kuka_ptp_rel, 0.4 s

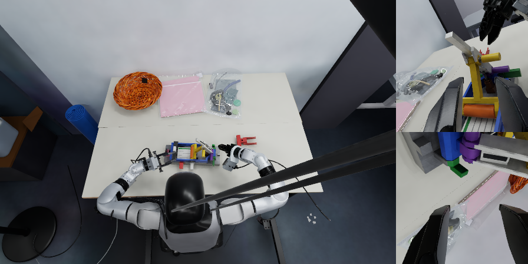R joints -31 -80 18 -7 -36 -39 32, 313 -160 136, 56 51 -66, 6 76 64, 40. L joints -41 76 -59 -3 -52 -47 -26, 263 75 180, 28 -96 3, -88 -27 -39, 25. Camera -104 -33 1046, 49 -1 -87, -5 -100 -2

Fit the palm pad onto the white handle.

R: PTP_REL {A1 -12.55, A2 2.91, A3 7.49, A4 5.76, A5 -7.71, A6 -6.93, A7 10.13}
R: GRIP(42.8)
L: PTP_REL {A1 3.57, A2 1.44, A3 0.95, A4 -0.44, A5 2.54, A6 -5.40, A7 4.38}
L: GRIP(25.9)
